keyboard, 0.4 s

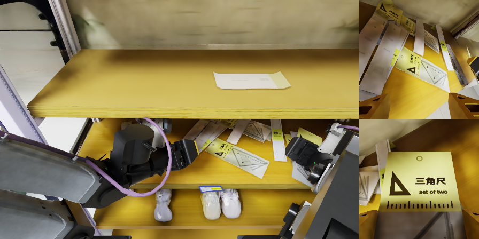R 360 461 391, 23 49 84, 87 28 -40, 73. L 13 423 374, 69 32 65, 66 -64 -39, 50. Camera 526, -1 65 76, 100 1 0

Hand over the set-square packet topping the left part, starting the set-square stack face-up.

R> d59 f6 s5 k3 q3 l5 x10 L> a5 f5 w3 i7 j8 x1
